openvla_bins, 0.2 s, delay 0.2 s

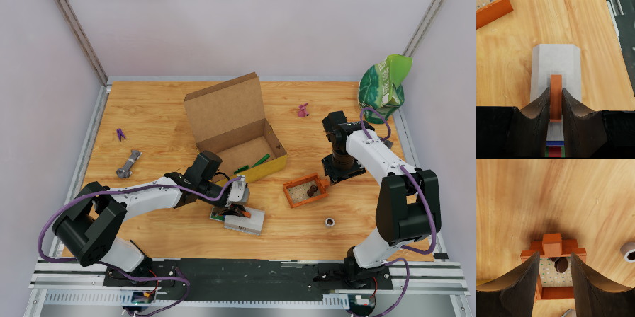R 290 61 984, 26 43 86, 26 83 -49, 37. L 12 160 932, 84 43 33, -23 84 -49, 12. Camera 956, -1 -50 -87

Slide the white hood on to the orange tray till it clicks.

128 128 128 128 128 128 107 128 128 128 128 128 128 0
